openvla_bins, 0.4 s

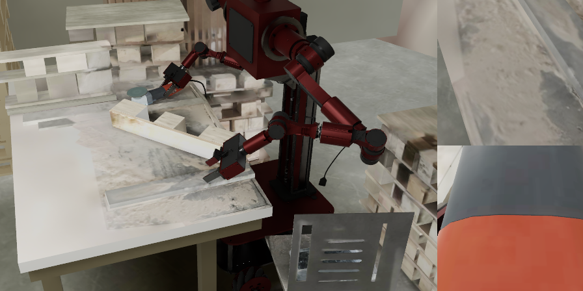R -275 -266 2709, -64 77 1, -53 -45 72, 59. L -33 86 1870, -76 46 45, 8 -62 78, 77. Camera 1270, 0 -84 -54

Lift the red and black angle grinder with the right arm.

128 116 121 128 128 128 52 128 128 128 128 128 128 208
